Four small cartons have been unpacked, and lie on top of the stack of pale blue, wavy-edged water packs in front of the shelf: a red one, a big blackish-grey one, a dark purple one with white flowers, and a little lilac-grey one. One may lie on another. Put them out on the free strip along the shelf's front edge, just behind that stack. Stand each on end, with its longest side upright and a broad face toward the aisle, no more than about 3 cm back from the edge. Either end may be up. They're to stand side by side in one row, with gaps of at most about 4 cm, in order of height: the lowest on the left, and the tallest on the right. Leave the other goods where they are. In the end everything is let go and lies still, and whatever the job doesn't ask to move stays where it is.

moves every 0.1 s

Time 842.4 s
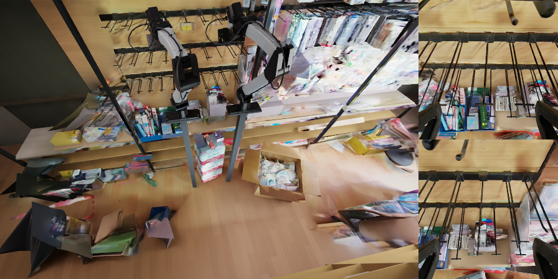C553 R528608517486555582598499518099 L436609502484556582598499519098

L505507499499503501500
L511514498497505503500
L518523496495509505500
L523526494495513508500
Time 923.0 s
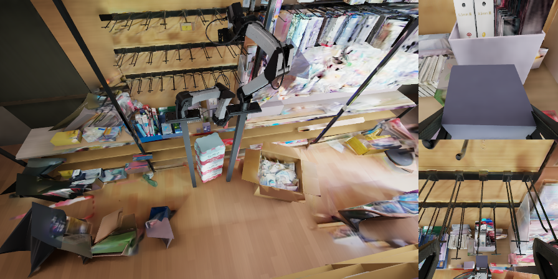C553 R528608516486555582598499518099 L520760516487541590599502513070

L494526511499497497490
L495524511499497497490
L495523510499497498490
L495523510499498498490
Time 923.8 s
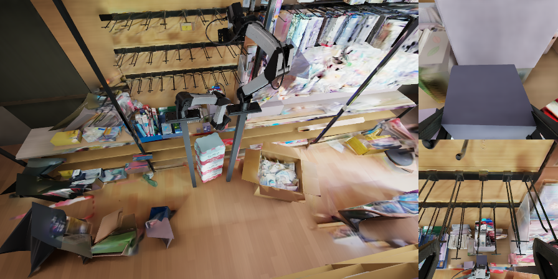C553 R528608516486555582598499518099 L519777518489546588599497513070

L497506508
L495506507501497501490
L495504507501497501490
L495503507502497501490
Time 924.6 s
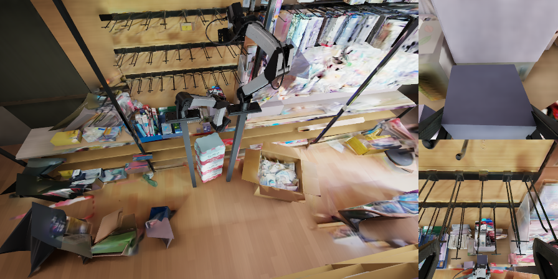C553 R528608516486555582598499518099 L520782519490546588599496514070

L494498504501498502490
L494498505501498502490
L494498504501498502490
L494498504501498502490
L494498504
L495498504
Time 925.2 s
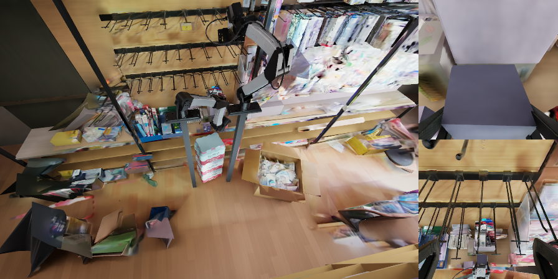C553 R528608516486555582598499518099 L519782519489546588599496515070

L495498502
L497498501
L498499500
L498499500
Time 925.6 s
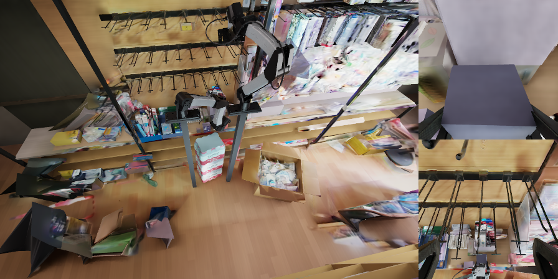C553 R528608516486555582598499518099 L519782520488545588599497515070

hold
hold
hold
hold
hold
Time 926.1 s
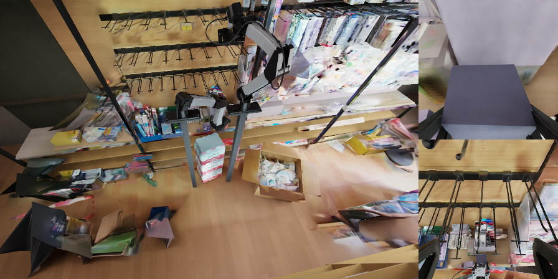C553 R528608516486555582598499518099 L518782520487545588599498515070

L500500499500500499520
L500500499500500500520
L501500499500500499512
hold
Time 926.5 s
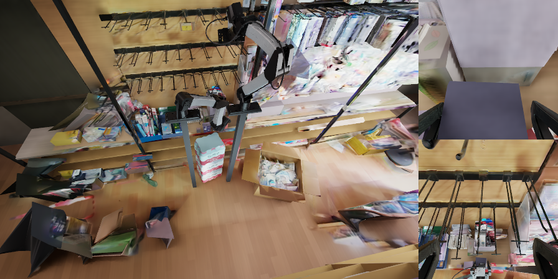C553 R528608516486555582598499518099 L518782520486544589599498516089

L502501499
L502501499
L505495500
L508489502
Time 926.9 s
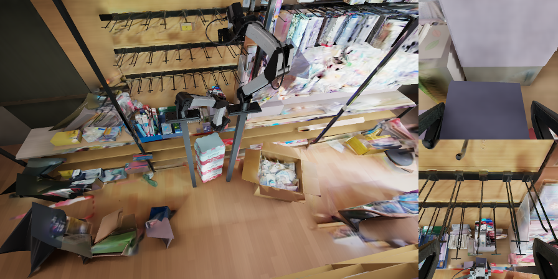C553 R528608516486555582598499518099 L517782519486545588599499516089

L510481496500501498500
L517471495502501496500
L519466495502500494500
L518467493502500495500
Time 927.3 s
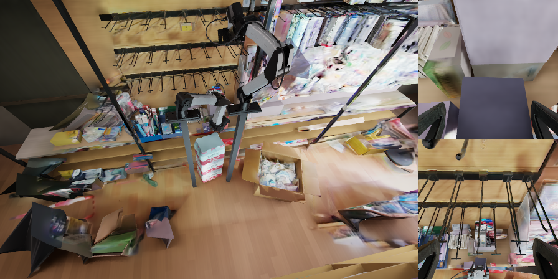C553 R528608516486555582598499518099 L515778515485547587599501516089

L512468492499499495500
L508469491497499495500
L508465490492500494500
L511462488488501494500
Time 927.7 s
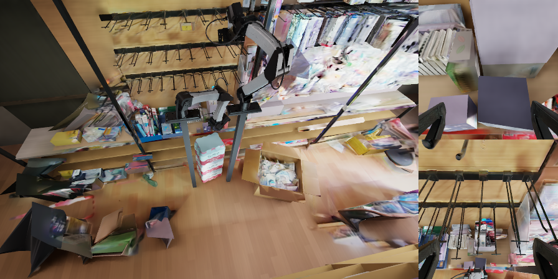C553 R528608516486555582598499518099 L512769510483553583598504517089

L512458485483501492509
L513456483481501490509
L512461482482501490500
L510468482483501490500
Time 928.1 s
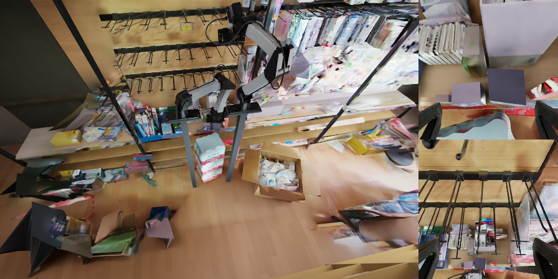C553 R528608516486555582598499518099 L510757503484568572598505517097

L509478485486501492500
L509484488489501493500
L511489495493500494500
L510492499496500495500
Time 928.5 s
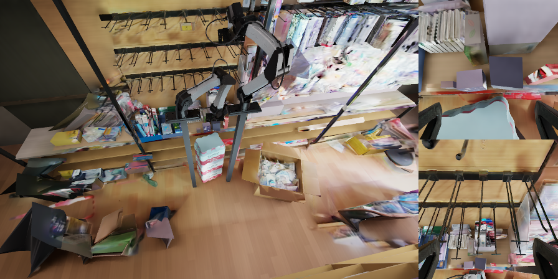C553 R528608516486555582598499518099 L510753499487576564599505515097

L510493502498500495500
L509492502499500496500
L509492503500499496500
L509491504500499496500
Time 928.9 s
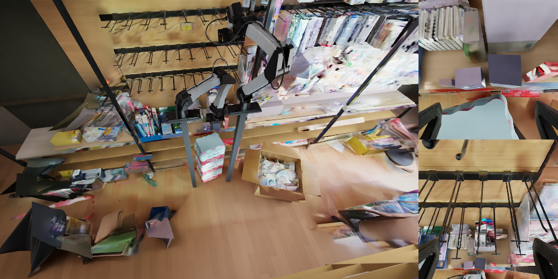C553 R528608516486555582598499518099 L511753499488577563599503515097

L508492504
L504496502
hold
L498501499
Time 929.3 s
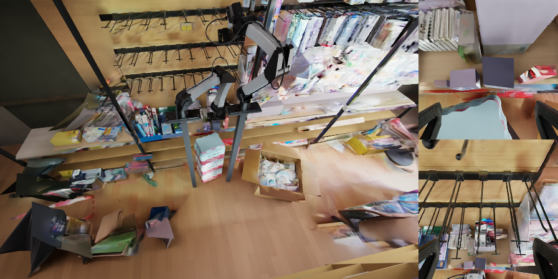C553 R528608516486555582598499518099 L513751500490577563599500516097

hold
hold
hold
hold
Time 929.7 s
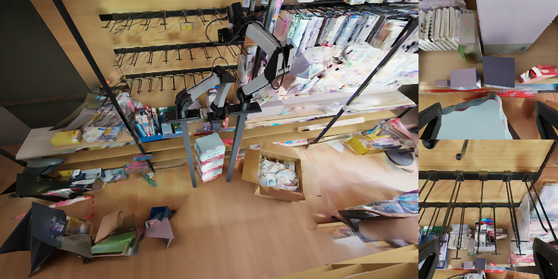C553 R528608516486555582598499518099 L513751499490577563599500516097

hold
hold
hold
hold
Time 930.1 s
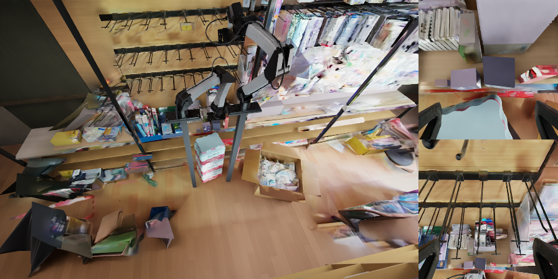C553 R528608516486555582598499518099 L513751499490577563599500516097

hold
hold
hold
hold
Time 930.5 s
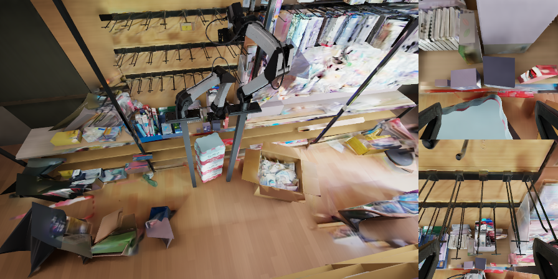C553 R528608516486555582598499518099 L513751499490577563599500516097

done
